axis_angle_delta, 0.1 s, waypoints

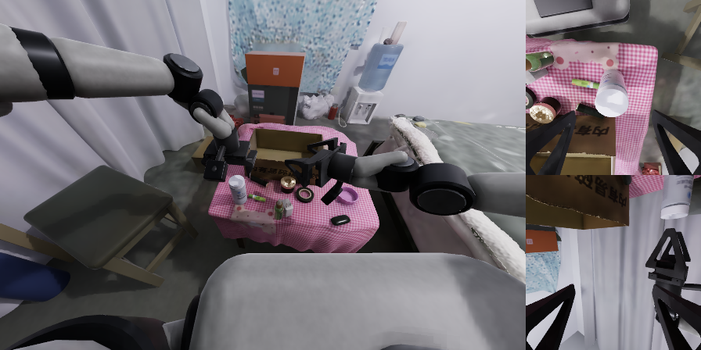R 382 -35 207, 71 66 -26, -68 73 0, 89. L 388 147 140, 0 -1 -100, 14 99 -1, 89. Base. Camera 65 59 461, 70 1 -72, 0 -100 -1

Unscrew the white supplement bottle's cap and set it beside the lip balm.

right position: 0.0 0.0 0.0; rotation: -0.19 0.66 -0.72 0.7
left position: 0.3 0.1 -0.1; rotation: 0.29 -0.93 0.22 0.8; gripper: 6.7
base: 0.0 0.0 0.0
